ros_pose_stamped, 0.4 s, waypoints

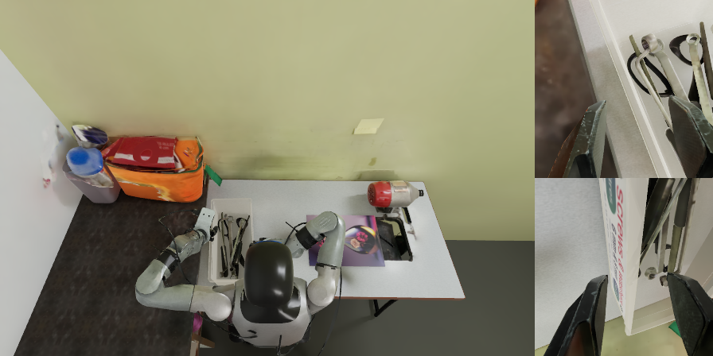R 205 46 133, 31 40 -86, -6 91 41, 40. L 281 222 145, 65 -13 -75, -29 -95 -8, 41. Camera -152 21 1124, 56 -1 -83, 0 -100 1
right_pose: {position: {x: 0.2051, y: 0.0458, z: 0.1329}, orientation: {x: 0.003, y: 0.964, z: 0.210, w: 0.160}}
right_gripper: {position: 0.0397}
left_pose: {position: {x: 0.2808, y: 0.2215, z: 0.1454}, orientation: {x: 0.923, y: -0.151, z: 0.353, w: 0.013}}
left_gripper: {position: 0.0409}

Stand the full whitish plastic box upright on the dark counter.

right_pose: {position: {x: 0.2183, y: 0.0597, z: 0.1057}, orientation: {x: 0.005, y: 0.964, z: 0.209, w: 0.163}}
right_gripper: {position: 0.0395}
left_pose: {position: {x: 0.2948, y: 0.2203, z: 0.1134}, orientation: {x: 0.922, y: -0.154, z: 0.354, w: 0.009}}
left_gripper: {position: 0.0395}
